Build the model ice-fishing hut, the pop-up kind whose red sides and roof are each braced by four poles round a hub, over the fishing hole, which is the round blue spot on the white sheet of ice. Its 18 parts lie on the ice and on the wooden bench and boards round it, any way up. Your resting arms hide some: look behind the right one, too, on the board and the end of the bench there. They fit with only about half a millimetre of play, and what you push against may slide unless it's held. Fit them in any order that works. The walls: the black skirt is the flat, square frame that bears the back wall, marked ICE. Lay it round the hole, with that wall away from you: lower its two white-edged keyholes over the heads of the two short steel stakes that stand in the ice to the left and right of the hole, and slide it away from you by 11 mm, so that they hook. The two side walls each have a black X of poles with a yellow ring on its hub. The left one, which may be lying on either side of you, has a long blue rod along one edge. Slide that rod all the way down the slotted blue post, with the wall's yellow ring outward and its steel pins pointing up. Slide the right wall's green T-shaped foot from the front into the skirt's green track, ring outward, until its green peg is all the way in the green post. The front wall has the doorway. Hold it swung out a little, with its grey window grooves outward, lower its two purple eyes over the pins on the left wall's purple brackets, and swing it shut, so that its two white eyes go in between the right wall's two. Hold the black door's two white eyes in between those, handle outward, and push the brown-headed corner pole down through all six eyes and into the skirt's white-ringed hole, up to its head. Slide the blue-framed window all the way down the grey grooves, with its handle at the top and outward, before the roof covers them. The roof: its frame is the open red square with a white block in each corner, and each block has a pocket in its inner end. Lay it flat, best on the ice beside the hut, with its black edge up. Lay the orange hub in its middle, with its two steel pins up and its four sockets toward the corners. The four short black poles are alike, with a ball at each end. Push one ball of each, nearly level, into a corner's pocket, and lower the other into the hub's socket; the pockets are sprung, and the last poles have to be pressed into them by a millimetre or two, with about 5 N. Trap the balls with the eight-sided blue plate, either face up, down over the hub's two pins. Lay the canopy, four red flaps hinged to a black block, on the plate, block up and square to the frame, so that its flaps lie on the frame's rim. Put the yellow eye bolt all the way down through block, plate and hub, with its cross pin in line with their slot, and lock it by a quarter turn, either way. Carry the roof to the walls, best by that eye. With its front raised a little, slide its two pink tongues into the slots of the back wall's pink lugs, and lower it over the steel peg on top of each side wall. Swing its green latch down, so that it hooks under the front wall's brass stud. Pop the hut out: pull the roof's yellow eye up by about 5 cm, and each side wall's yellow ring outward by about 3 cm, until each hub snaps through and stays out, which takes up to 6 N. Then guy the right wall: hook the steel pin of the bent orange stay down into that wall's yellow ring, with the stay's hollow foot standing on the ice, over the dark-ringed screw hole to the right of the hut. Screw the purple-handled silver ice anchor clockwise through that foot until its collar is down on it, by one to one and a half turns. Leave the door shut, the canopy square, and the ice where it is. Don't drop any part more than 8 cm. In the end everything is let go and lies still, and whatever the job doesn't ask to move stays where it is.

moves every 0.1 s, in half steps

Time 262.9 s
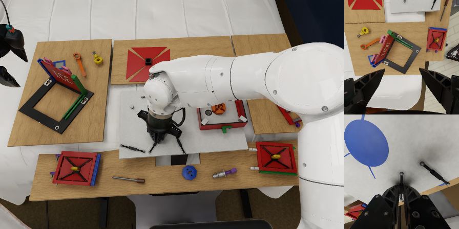C564 R488677310486597478586501449007e556571298 L394627344500600500506500400083e420553270

R500500498500500500494
R500500500498500500494
R502500500
hold
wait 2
R500474498
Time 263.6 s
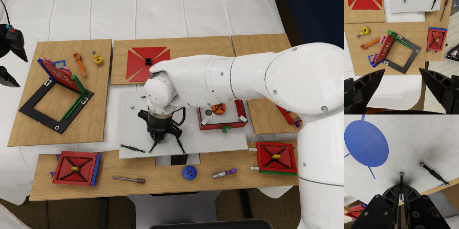C564 R488676310486596478586500449007e557571298 L394627344500600500506500400083e420553270

R500446498
R523434519504502500494
R550440536504504498494
R564460545504506498494
R562480545504506498494
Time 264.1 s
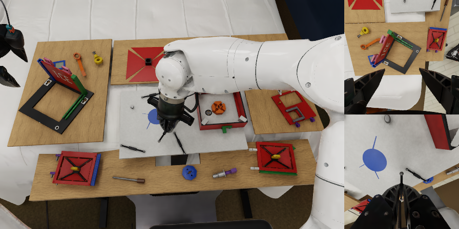C564 R498664316487597479584500446007e564564295 L394627344500600500506500400083e420553270

R564490539504506498494
R543492528
R543492528502504498494
R552490535502504498494
R564488545504506498494
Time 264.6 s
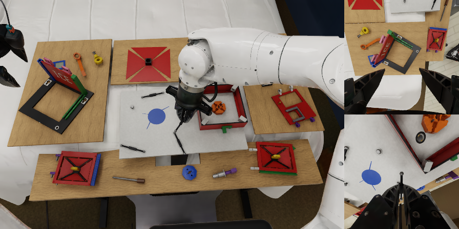C564 R510662323487597481583500444007e571563294 L394627344500600500506500400083e420553270

R543492530
R543492530502504498494
R552490535502504498494
R564488545504508496494
R543492530504506498494
